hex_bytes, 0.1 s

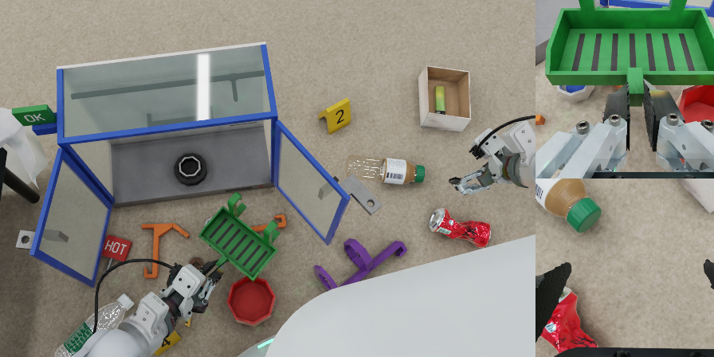R 418 1073 427, -24 90 37, 78 -5 62, 100. L -94 1080 224, 54 53 66, 77 0 -63, 12. Camera 1172, 0 94 35, 100 0 0

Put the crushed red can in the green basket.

74F7287AE8A67F86D1000800800800800800800FFF
